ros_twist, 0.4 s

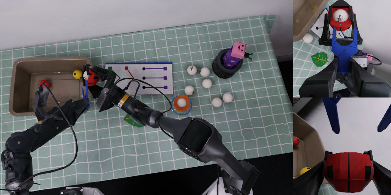R 419 164 176, 71 70 10, 36 -48 80, 70. L 301 184 251, 53 -61 -59, 34 -48 81, 23. Camera 123 6 1002, 22 -3 -97, -14 -99 0

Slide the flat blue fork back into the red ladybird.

right_twist: {linear: {x: 0.000, y: 0.000, z: 0.000}, angular: {x: 0.00, y: 0.00, z: 0.00}}
right_gripper: {position: 0.059}
left_twist: {linear: {x: 0.017, y: -0.006, z: -0.016}, angular: {x: 0.01, y: 0.00, z: 0.00}}
left_gripper: {position: 0.012}
